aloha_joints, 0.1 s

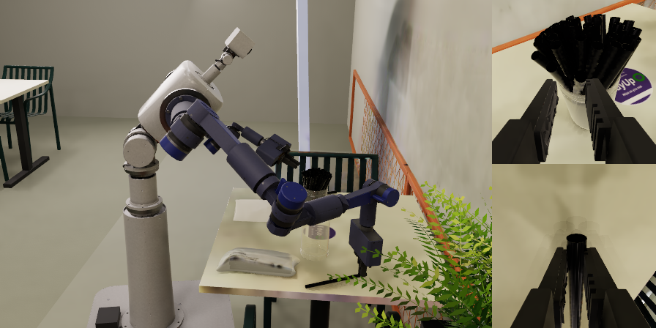R joints 3 44 40 -81 62 92 20, 656 -465 37, -1 1 -100, 7 -100 -1, 9. L joints 7 69 -9 -124 14 69 -52, 553 68 204, 75 -51 -42, -61 -78 -14, 17. Base. Camera 123 -1830 912, 12 93 -34, 99 -12 0
[0.130, 1.208, -0.154, -2.159, 0.250, 1.198, -0.906, 0.20, 0.059, 0.763, 0.701, -1.414, 1.081, 1.605, 0.356, 0.11, 0.000, 0.000, 0.000]

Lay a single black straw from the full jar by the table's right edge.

[0.131, 1.208, -0.153, -2.149, 0.254, 1.187, -0.912, 0.20, 0.059, 0.763, 0.701, -1.414, 1.081, 1.604, 0.356, 0.09, 0.000, 0.000, -0.001]
